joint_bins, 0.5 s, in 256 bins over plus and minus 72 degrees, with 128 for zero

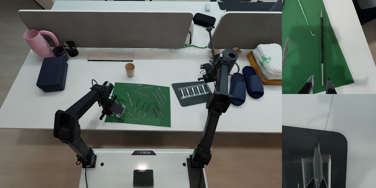R joints -16 143 144 -81 -4 -29, 501 -440 68, 15 2 -99, 22 -98 2, 8. L joints -17 95 70 -64 10 100, 270 190 65, -10 -17 -98, -89 45 2, 17. Camera -102 11 958, 49 0 -87, 0 -100 0

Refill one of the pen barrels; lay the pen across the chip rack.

128 128 129 128 128 128 0 128 128 128 128 128 128 51
